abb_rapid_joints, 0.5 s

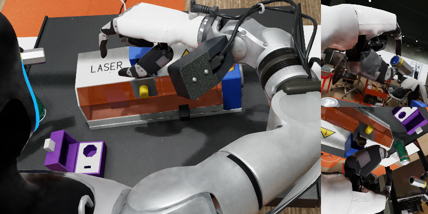R joints -65 -54 61 33 6 -57 8, 309 7 238, -16 71 -69, 46 67 58, 32, tips 11 81 183, 0 128 183, -11 83 117, -28 85 117, -46 87 119. L joints -2 68 -9 11 28 -52 48, 300 152 264, 56 -77 -32, -36 12 -92, 23, tips 6 -83 183, -4 -124 180, -16 -83 118, -33 -83 117, -51 -87 118. Camera -117 -199 740, 55 19 -81, 11 -98 -16
T_ROB_R: MoveAbsJ [-64.8,-53.8,61.1,32.6,6.4,-56.6,7.7], vmax, fine, tool0;
T_ROB_R: g_MoveTo 31.7;
T_ROB_R: Set_thumb [10.5,80.9,183.4];
T_ROB_R: Set_index [-0.3,127.8,183.0];
T_ROB_R: Set_middle [-10.7,82.5,116.6];
T_ROB_R: Set_ring [-28.0,84.6,116.9];
T_ROB_R: Set_little [-46.0,87.2,119.1];
T_ROB_L: MoveAbsJ [-2.3,68.2,-9.4,11.5,27.9,-52.2,47.9], vmax, fine, tool0;
T_ROB_L: g_MoveTo 23.1;
T_ROB_L: Set_thumb [6.0,-82.7,183.0];
T_ROB_L: Set_index [-4.1,-123.7,179.6];
T_ROB_L: Set_middle [-15.6,-83.4,117.7];
T_ROB_L: Set_ring [-33.0,-83.3,116.9];
T_ROB_L: Set_little [-50.8,-87.1,117.9];

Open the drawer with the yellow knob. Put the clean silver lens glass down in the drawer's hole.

T_ROB_R: MoveAbsJ [-60.4,-52.1,62.1,34.2,20.5,-56.6,11.0], vmax, fine, tool0;
T_ROB_R: g_MoveTo 37.9;
T_ROB_R: Set_thumb [10.5,81.0,183.4];
T_ROB_R: Set_index [-0.3,127.6,182.9];
T_ROB_R: Set_middle [-10.7,82.6,116.5];
T_ROB_L: MoveAbsJ [1.0,63.3,-10.3,-12.0,26.8,-30.7,38.6], vmax, fine, tool0;
T_ROB_L: g_MoveTo 0.0;
T_ROB_L: Set_thumb [6.0,-82.5,183.1];
T_ROB_L: Set_index [-4.1,-123.4,179.5];
T_ROB_L: Set_ring [-33.0,-83.3,116.8];
